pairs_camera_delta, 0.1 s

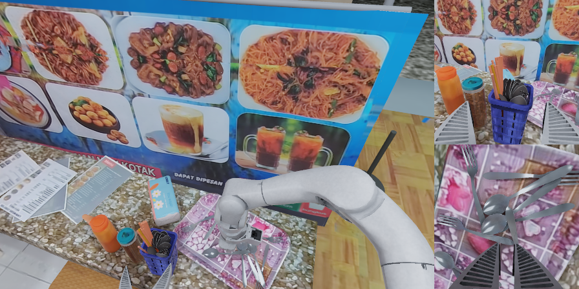R 52 372 1003, 3 57 82, -24 80 -54, 22. L -205 373 812, -3 -39 92, 100 -6 1, 119. Camera 1029, -3 -71 -70

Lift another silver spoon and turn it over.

R: position x=+8 y=+11 z=-7 rotation rx=-1.2 ry=-5.8 rz=-9.3 grip=+1
